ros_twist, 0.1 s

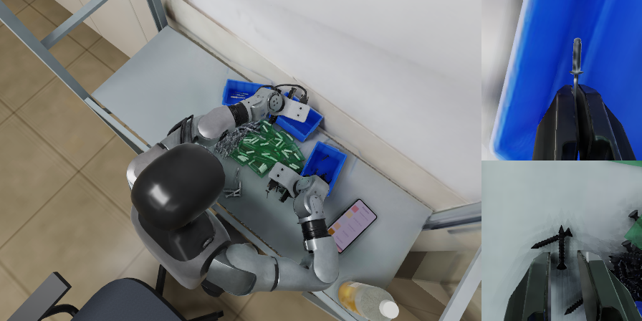R 259 -96 12, -5 38 -92, 99 11 0, 15. L 463 42 30, 52 -26 -81, -84 -30 -44, 2. Camera 30 -128 881, 23 20 -95, 67 -74 0

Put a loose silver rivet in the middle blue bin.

right_twist: {linear: {x: 0.000, y: 0.000, z: 0.000}, angular: {x: 0.00, y: 0.00, z: 0.00}}
right_gripper: {position: 0.000}
left_twist: {linear: {x: 0.005, y: 0.005, z: 0.000}, angular: {x: 0.00, y: 0.00, z: 0.00}}
left_gripper: {position: 0.017}
